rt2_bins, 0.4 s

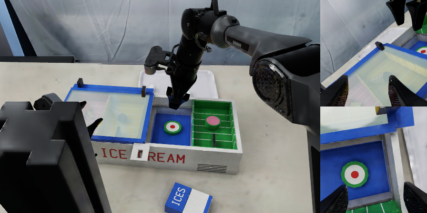R 416 -72 122, 15 18 -97, 97 -20 12, 61. L 295 123 162, 86 -47 -18, -49 -71 -50, 45. Camera -157 -48 592, 75 2 -66, 3 -100 0

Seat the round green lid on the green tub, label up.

0 119 126 124 128 133 141 99 128 128 128 128 128 128 136
